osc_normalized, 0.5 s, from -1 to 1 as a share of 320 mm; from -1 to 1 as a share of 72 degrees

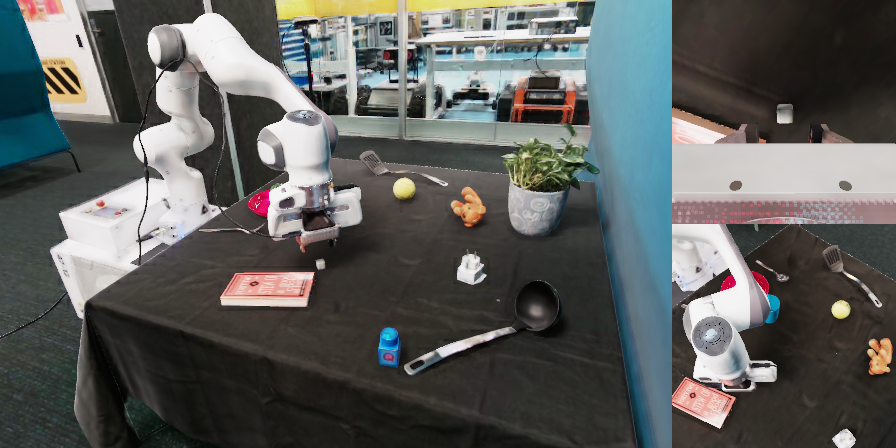R 593 -214 65, 0 1 -100, 73 68 0, 47. Camera 1011 -907 527, -42 78 -46, 90 44 -7

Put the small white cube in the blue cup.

[-0.002, 0.000, -0.130, 0.000, 0.000, 0.000, -0.14]
